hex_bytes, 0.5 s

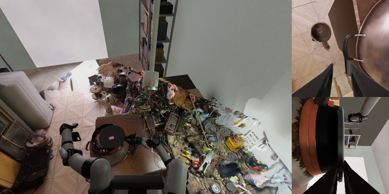R -130 989 525, -99 1 13, -1 -100 -1, 10. L -524 1098 566, 29 94 15, 96 -28 -8, 30. Camera 1200, 2 71 70, 100 -3 0

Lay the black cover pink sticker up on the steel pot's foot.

8027F88028098007F6FFF800800800800800800A99
